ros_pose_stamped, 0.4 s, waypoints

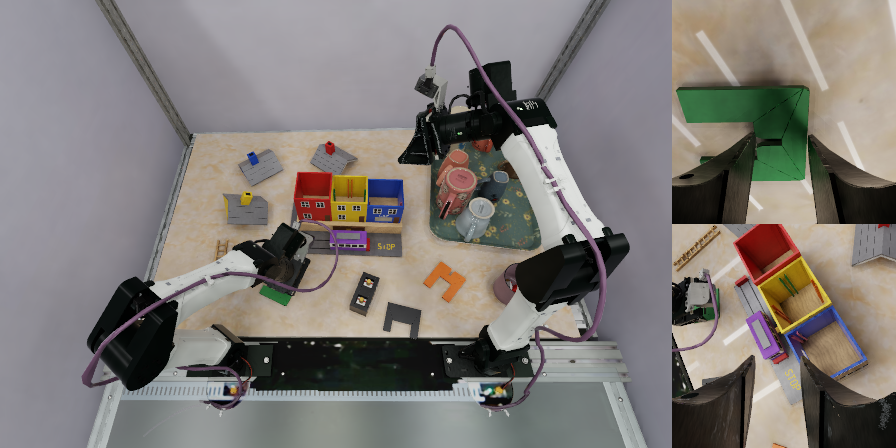R 381 -110 308, 30 82 -49, 80 -49 -34, 33. L 186 178 16, 27 -14 -95, -44 -90 1, 37. Camera -110 21 863, 50 3 -87, 0 -100 -3
right_pose: {position: {x: 0.3808, y: -0.1104, z: 0.3080}, orientation: {x: -0.791, y: -0.347, z: -0.347, w: 0.366}}
right_gripper: {position: 0.0330}
left_pose: {position: {x: 0.1860, y: 0.1780, z: 0.0160}, orientation: {x: 0.962, y: -0.223, z: 0.151, w: 0.038}}
left_gripper: {position: 0.0372}

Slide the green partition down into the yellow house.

right_pose: {position: {x: 0.3809, y: -0.1104, z: 0.3078}, orientation: {x: -0.791, y: -0.346, z: -0.347, w: 0.365}}
right_gripper: {position: 0.0332}
left_pose: {position: {x: 0.1891, y: 0.1759, z: 0.0321}, orientation: {x: 0.955, y: -0.221, z: 0.189, w: 0.052}}
left_gripper: {position: 0.0000}
